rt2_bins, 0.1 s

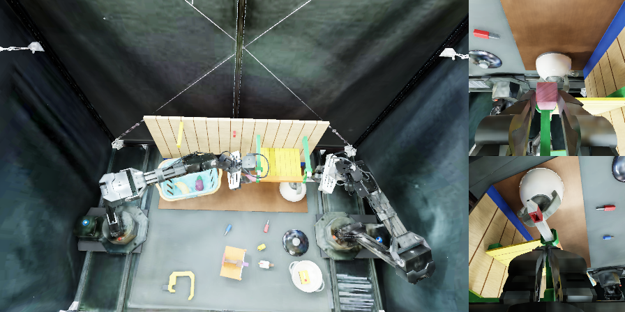R 191 -306 229, 15 42 -90, -94 34 0, 0. L 191 -65 196, 0 -69 -72, 100 0 0, 22. Camera -216 12 1228, 44 -1 -90, 2 -100 2

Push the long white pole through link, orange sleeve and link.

0 128 128 128 128 128 128 255 128 128 128 128 128 128 255
